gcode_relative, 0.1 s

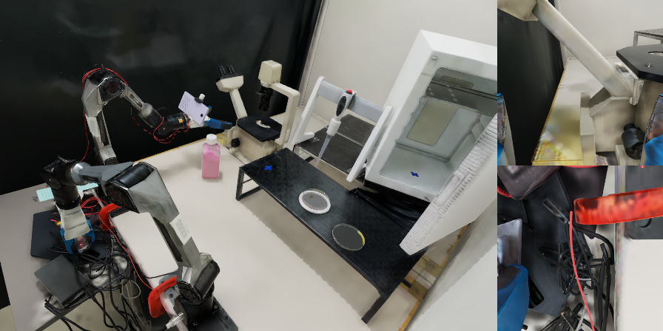R -167 121 60, 0 15 -99, 100 -6 -1, 28. L 511 297 242, 99 2 -10, 2 -100 -9, 139. Camera -225 -589 855, 59 54 -60, 73 -67 12

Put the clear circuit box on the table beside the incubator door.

T1 G91 G1 X-1.0 Y-8.9 Z14.1 A0.9 B0.1 C0.2 S0.0
